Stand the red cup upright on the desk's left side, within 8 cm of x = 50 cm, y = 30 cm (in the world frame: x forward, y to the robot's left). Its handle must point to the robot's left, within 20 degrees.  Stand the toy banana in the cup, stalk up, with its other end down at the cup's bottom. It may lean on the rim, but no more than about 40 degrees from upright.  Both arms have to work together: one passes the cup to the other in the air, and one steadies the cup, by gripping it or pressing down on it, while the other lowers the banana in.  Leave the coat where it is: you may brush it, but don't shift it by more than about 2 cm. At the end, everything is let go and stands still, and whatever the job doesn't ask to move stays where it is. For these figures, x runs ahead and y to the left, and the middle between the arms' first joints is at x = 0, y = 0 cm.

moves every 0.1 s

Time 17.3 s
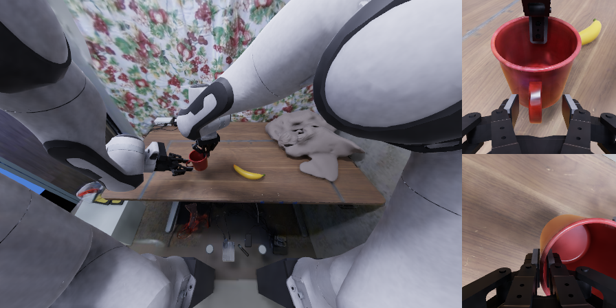C546 R470623366493600497409493459006e546508289 L449629355572558538546500411044e443496274

L499498503
L499498502
L500498500
L500498499
L500498499
L500498499
L501498499
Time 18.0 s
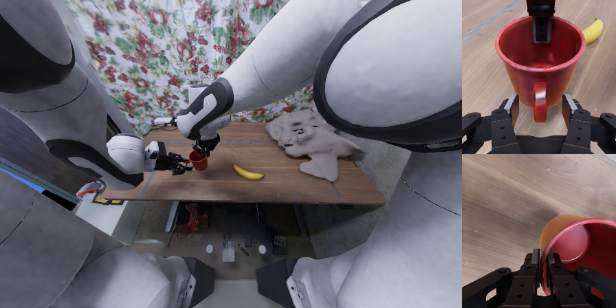C546 R470623366493600497409493459006e546508289 L448629356572558538546501411044e443496274

L501499499
hold
hold
L501500499500500500460
L501500499500500500460
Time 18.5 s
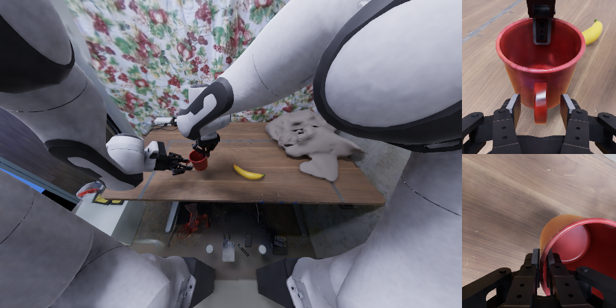C546 R470623366493600497409493459006e546508289 L449629356573557538546500411041e443496274

L500500499500500500460
L500500499500500500468
L500500499500500500477
L501500499500500500485
L501500499500501500488
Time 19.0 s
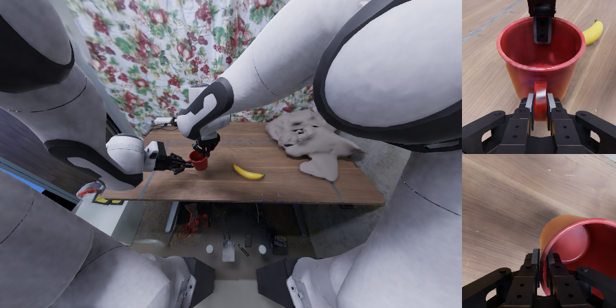C546 R470623366494600497409493459006e546508289 L448629356573557538546500411012e443496274

L501500499500501500488
L501500499500501500488
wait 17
R500500500500500500540
R500500500500500500540
R500500500500500500540
R501501500500500500540 L497501502
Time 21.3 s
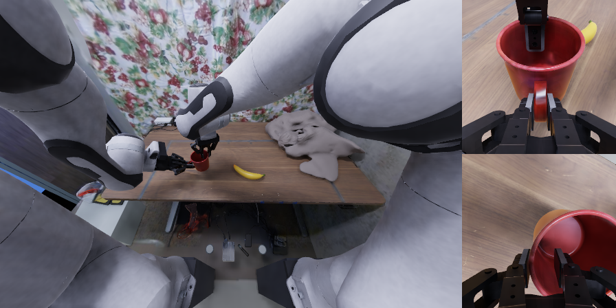C546 R469623366493600497410493458029e546508289 L450629355574557536543500410012e443496274

R503502501500500500540 L495501502499497501490
R503502501500501500533 L495500503499497501490
R503502501500501500525 L495500503500497501490
R503502501500500500517 L495500503500497501490
R502502500500500500509 L495500503500497501490
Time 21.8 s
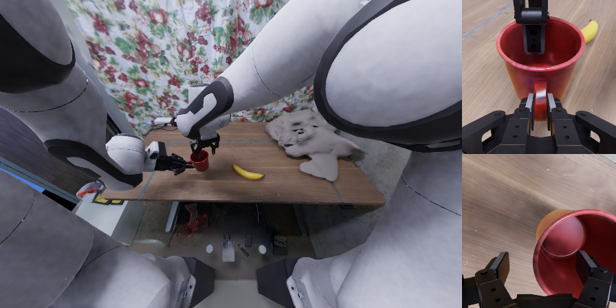C546 R470623366493600497409493458066e546508289 L449629355573557536544500410012e443496274

R501502499 L497499502
R501502499 L499499502
L500498502
L501498501
L502498500
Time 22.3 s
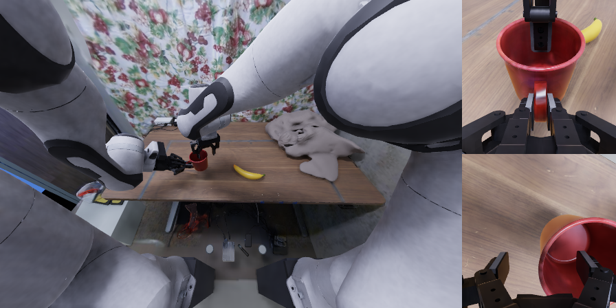C546 R470623366493600497409493459066e546508289 L448629355572558538546501411012e443496274

L502498500
L502499500
R503485500 L501499500
R506470499500498500500 L500499501500501499490
R506467498
R519467495500493500500 L494501504500504499490
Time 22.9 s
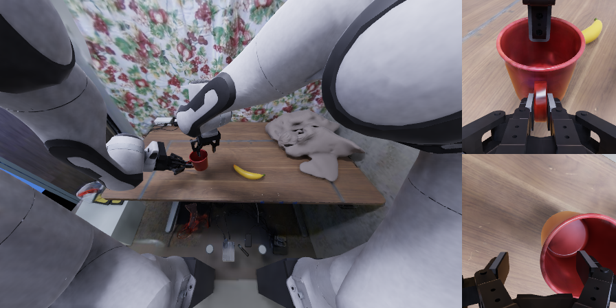C546 R471619367493600499410493456066e548507287 L448629356572558538546501411012e443497275

R531472491500489500500 L489503508500507499490
R543485487500485500500 L482506513500512499490
R551496483500483500500 L476510516499516500490
R547501482500484500500 L474514514498517501490
R546505482501484501500 L472519514498519501490
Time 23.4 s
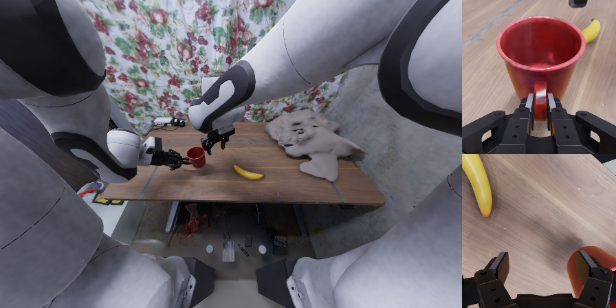C546 R485616366494600499420495440066e554502281 L444628361576557532538501408012e444500282

R545506482501483501500 L472522514498520501490
R540505484501484501500 L474522512498519500490
R541507484502484501500 L473526513498519500490
R542510485502484502500 L473529512498519500490
R540511486502485502500 L475529511498518499490
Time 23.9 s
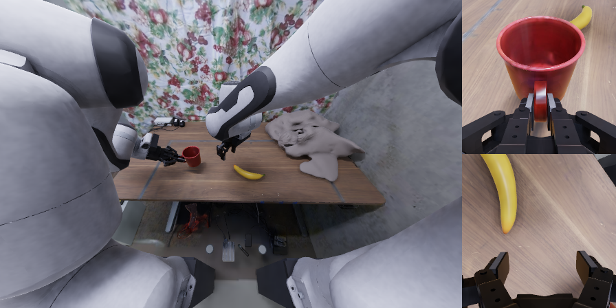C546 R499620363494600500433496426066e558499277 L436631367579558521525502403012e445507296

R541514486502485501500 L475532510498517499490
R541517487502485501500 L476534509498517499490
R538518487502486501500 L477535508498516498490
R539520487502485502500 L480534505498514498490
R538520487502485502500 L483533502498513498490
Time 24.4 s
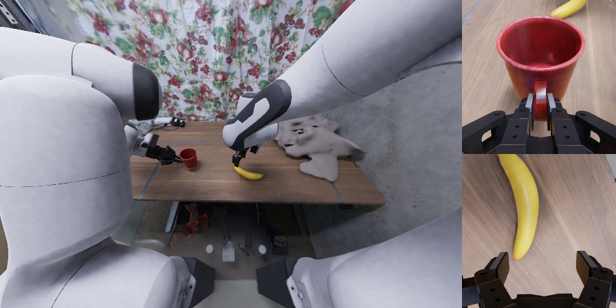C546 R515629360493600501451498413066e561497274 L428640373580559511512502401012e442519308

R536519488502486502500 L487531499498511498490
R527512491501490501500 L491524497498510497490
R522509492501492501500 L494520494498509497490
R517506493501493501500 L496517492498508497490
R515506494501493501500 L496516491498507497490
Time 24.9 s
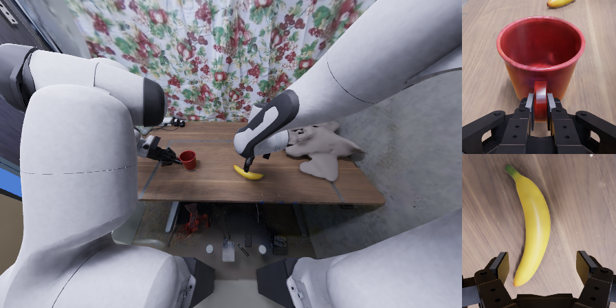C546 R525635357493600502463499407066e563497275 L426646375580560507508501400012e440525313

R514505494501494501500 L497515490498506496490
R513504495501495501500 L497514490498506496490
R510503496501496501500 L497513490499506496490
R509503496501497501500 L498512491499506496490
R508503496500497501500 L498511491499506497490
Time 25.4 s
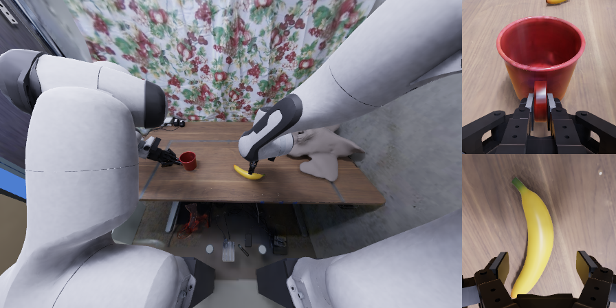C546 R530638356493600502469500405066e564497275 L425647375580560507508501400012e440526314

R508503496500497501500 L498511491499506497490
R507502497 L498511491499505497490
R505501498 L498511491499505497490
R502500499 L498511491499505497490
L498510491499505496490
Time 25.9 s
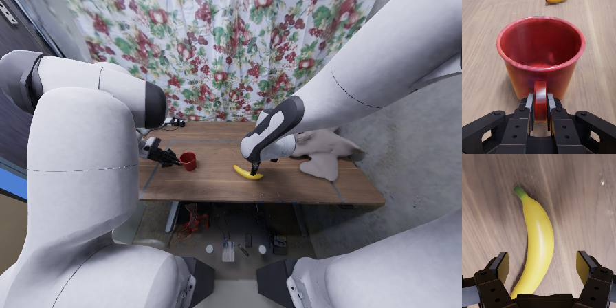C546 R532639356493600502472500404066e564497275 L425648375580560506507501400012e439527314

L498510491499505496490
L498509492499505497490
L498506494499504498490
L499503497
L500503498
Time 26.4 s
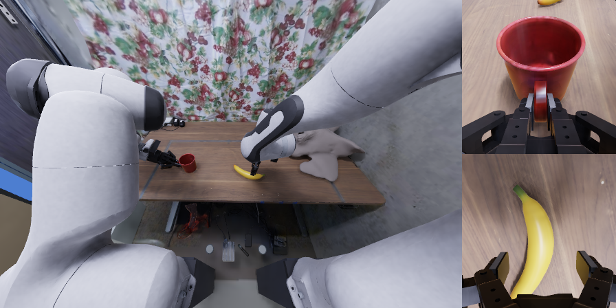C546 R532639356492600502471500404066e564497275 L425650373582557503503500400012e437530316

L500502499
L500502499
L500502499
L500502499
L500502499
L500502499
L500502499
L500502499
L500502499
L500502499
R500515501 L500502499
R499527502500502500500 L500502499
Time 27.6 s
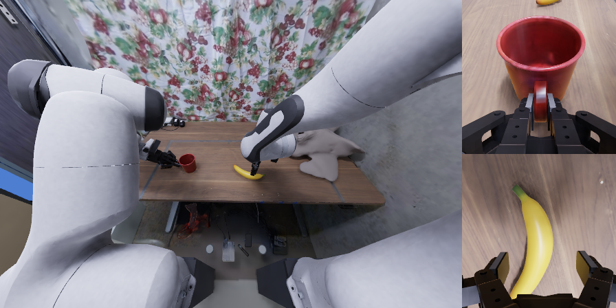C546 R532639355492600503471500404066e564497276 L425650373582557502502500400012e437530316

R498536504 L500502499
R498533504 L500502499
R497533505 L500502499
R497530507 L500502499
R497527508 L500502499
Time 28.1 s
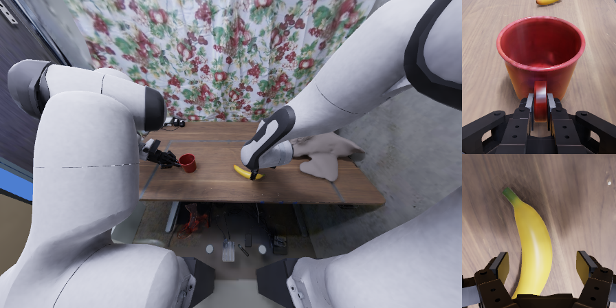C546 R532648354491600502471500404066e563500282 L425650373582557502502500400012e437530316

R497525509 L500502499
R497522509 L500502499
R497520510 L500502499
R497519510 L500502499
R497519510 L500502499
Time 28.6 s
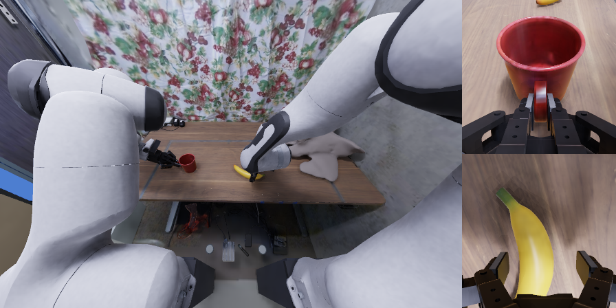C546 R532653354491600502470499405066e563503287 L425650373582557502502500400012e437530316

R497519509 L500502499
R497517509 L500502499
R497514508 L500502499
R497511508 L500502499
R497509508 L500502499
